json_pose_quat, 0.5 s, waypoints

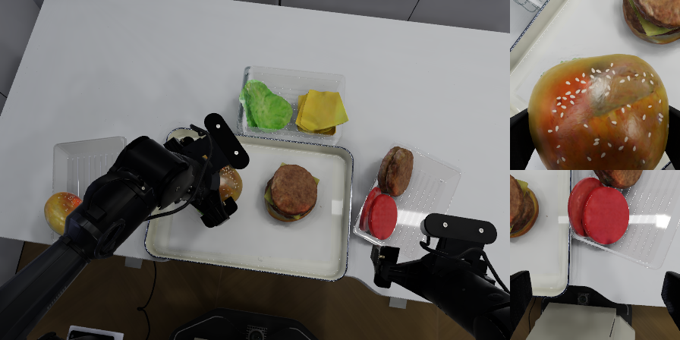R 230 -198 162, 39 15 -91, 3 -99 -15, 99. L 308 119 128, 24 -13 -96, -73 -67 -9, 86. Camera 142 17 755, 30 5 -95, 15 -99 0
{"right": {"position": [0.230, -0.198, 0.162], "rotation": [0.078, -0.976, 0.003, -0.201], "gripper": 0.099}, "left": {"position": [0.308, 0.119, 0.128], "rotation": [0.009, 0.905, -0.404, 0.136], "gripper": 0.086}}

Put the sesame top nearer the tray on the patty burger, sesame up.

{"right": {"gripper": 0.100}, "left": {"position": [0.328, 0.031, 0.112], "rotation": [0.047, 0.925, -0.325, 0.190], "gripper": 0.084}}
